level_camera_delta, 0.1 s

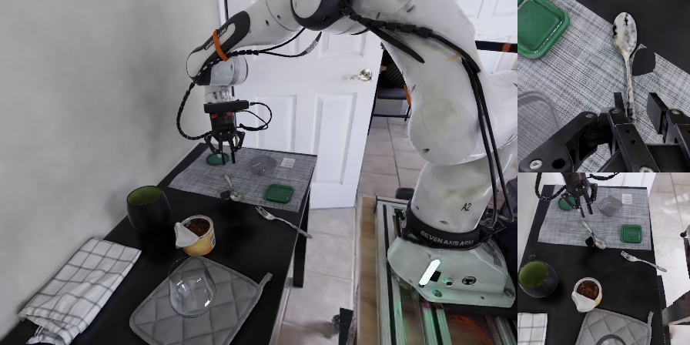R -117 479 824, 12 85 -51, -96 -2 -26, 26. Camera 559, -2 54 84, 100 4 0

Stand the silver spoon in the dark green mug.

R489513500493491496499
